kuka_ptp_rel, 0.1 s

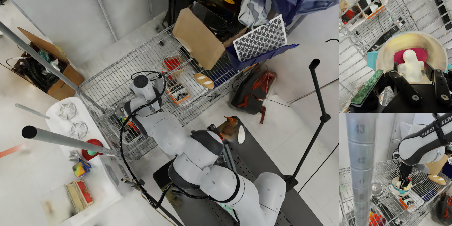R joints 31 57 -25 -86 31 137 -68, 690 123 7, 1 1 -100, -87 48 -1, 57. Camera 313 212 1271, 19 -13 -97, -54 -84 0

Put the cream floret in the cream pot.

PTP_REL {A1 -0.11, A2 0.02, A3 0.08, A4 0.09, A5 -0.03, A6 -0.09, A7 -0.01}
GRIP(67.7)
